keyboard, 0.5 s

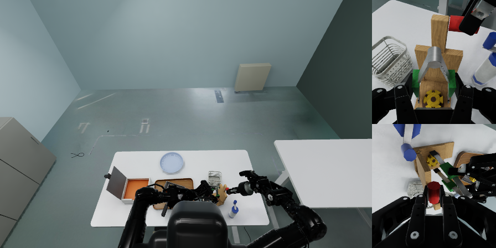R 256 1038 404, -48 85 21, -87 -42 -27, 22. L 174 1087 415, 67 66 35, 46 0 -89, 59. Camera 1239, -1 72 69, 100 2 0

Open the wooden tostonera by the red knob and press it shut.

R> x22 L> d1 f9 x10
